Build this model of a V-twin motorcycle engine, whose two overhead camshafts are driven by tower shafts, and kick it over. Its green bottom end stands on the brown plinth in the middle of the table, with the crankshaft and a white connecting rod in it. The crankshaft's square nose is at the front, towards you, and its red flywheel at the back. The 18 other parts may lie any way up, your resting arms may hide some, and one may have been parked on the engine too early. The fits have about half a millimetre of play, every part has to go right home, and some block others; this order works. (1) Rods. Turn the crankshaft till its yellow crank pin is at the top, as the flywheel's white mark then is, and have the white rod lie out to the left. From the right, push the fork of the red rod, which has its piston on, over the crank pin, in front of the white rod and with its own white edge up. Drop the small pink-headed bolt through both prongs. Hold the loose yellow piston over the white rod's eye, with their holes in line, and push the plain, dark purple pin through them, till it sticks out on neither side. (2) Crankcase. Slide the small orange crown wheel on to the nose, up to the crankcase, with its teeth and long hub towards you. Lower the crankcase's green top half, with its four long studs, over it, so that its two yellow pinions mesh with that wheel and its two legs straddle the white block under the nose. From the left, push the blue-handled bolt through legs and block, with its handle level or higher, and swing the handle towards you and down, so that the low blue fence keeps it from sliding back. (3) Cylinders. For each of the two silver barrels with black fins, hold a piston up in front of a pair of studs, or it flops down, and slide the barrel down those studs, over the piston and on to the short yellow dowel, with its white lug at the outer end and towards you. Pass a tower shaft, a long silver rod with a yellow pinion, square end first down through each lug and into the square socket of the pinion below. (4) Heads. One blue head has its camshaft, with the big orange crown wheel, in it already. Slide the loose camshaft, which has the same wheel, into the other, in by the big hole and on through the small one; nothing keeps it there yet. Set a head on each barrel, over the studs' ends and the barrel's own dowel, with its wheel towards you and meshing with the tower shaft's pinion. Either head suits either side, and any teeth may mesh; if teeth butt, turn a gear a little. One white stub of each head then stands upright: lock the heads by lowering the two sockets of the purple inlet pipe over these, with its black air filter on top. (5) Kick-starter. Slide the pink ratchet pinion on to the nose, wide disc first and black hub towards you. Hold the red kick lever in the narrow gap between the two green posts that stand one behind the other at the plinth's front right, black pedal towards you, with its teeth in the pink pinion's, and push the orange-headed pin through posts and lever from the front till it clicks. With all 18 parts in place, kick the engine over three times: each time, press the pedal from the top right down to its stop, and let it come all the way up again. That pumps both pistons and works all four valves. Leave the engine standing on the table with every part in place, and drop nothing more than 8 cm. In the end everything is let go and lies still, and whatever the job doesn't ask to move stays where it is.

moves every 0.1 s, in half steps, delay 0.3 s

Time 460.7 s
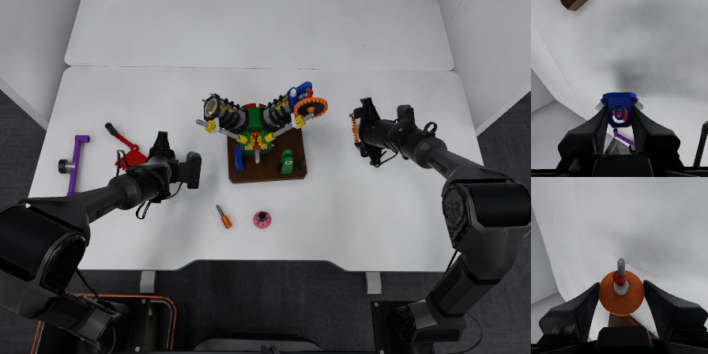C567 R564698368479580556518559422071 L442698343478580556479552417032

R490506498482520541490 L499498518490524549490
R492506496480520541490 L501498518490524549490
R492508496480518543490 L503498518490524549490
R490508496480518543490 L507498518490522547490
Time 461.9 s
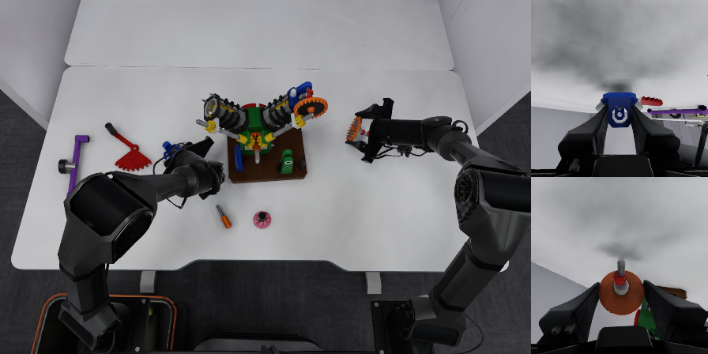C567 R562698368445570546462528412071 L447704349452568556427504431032

R492504500484514541490 L490490504504498508490
R494506500484514541490 L490488504504498506490
R494508500484514537490 L490488502504498506490
R494512502489510527490 L490488502504498506490
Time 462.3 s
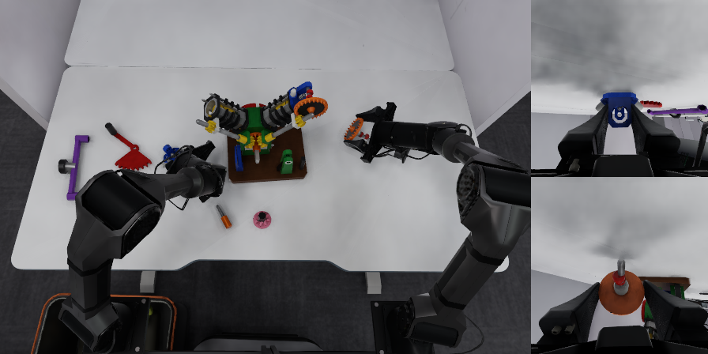C567 R562699368436562545452514413071 L447707349450567555428502431032

R494514502495506516490 L490488502504498506490
R494516502496502510490 L490490502502498506490
R496518502498500508490 L492492500
R496516500498500506490 L496494500
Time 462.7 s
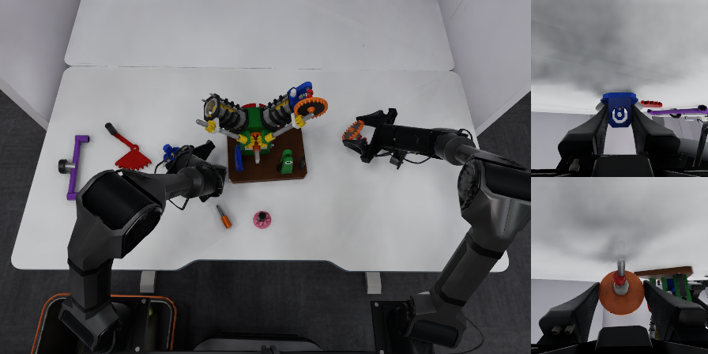C567 R561701368431556546446502416071 L447706349450567555428502431032

R496510500 L498496500
R496506500
R496504500
R496504500
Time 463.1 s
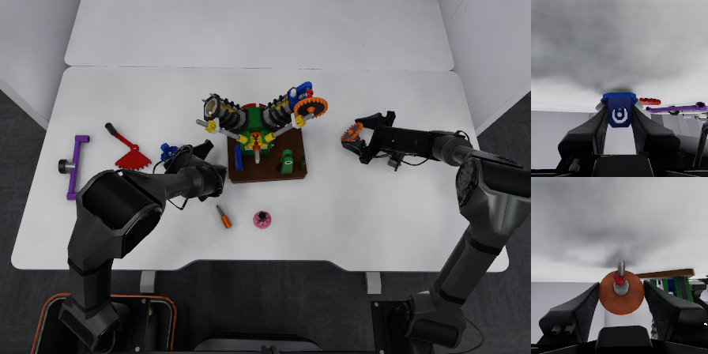C567 R561703368431556545446501416071 L446706349448565555428501430032

R496504500
R496504500
R496502500
hold
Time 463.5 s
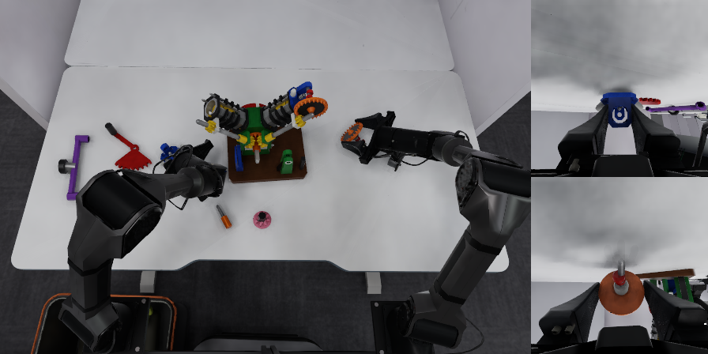C567 R561703368431556545446501416071 L446706349448565555428501430032

hold
hold
hold
hold
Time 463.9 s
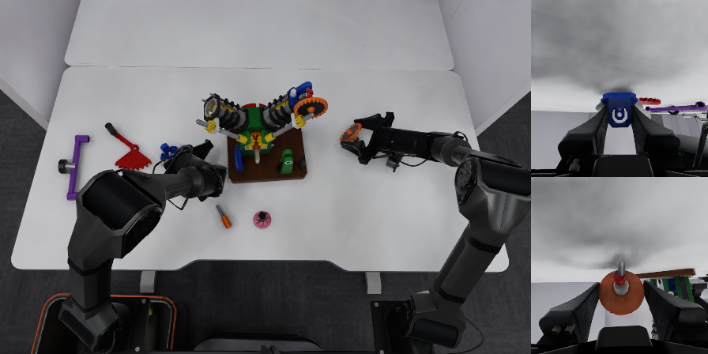C567 R561704368430555545446499416071 L446706349448565555428501430032

R500502500 L500502502
R498504502502500500490 L500504502
R496506502 L500506502
R496506502 L500508502500500502490
R496506502502498500490 L500510502
R494506500 L498512500
